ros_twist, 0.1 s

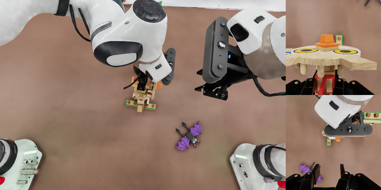R 212 -177 393, 18 22 -96, 98 -15 15, 46. L 291 -14 210, 2 0 -100, -99 15 -2, 32. Camera 5 1 790, 37 -2 -93, 2 -100 3

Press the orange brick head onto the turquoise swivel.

right_twist: {linear: {x: 0.000, y: 0.000, z: 0.000}, angular: {x: 0.00, y: 0.00, z: 0.00}}
right_gripper: {position: 0.046}
left_twist: {linear: {x: 0.000, y: -0.001, z: -0.010}, angular: {x: 0.00, y: 0.00, z: 0.00}}
left_gripper: {position: 0.000}
